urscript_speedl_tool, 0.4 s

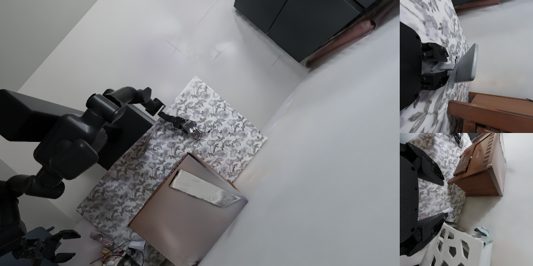R -632 1155 -532, 78 59 -21, -26 -1 -97, 82. L -39 1567 116, 91 19 -37, -38 1 -93, 29. Camera 1589, 0 100 6, 100 0 0

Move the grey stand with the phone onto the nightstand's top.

speedl(in_tool([0.000, 0.000, 0.000, 0.00, 0.00, 0.00]), a=5) # right
rq_move(0) # right
speedl(in_tool([0.000, 0.002, 0.001, 0.68, -0.01, -0.13]), a=5) # left
rq_move(184) # left
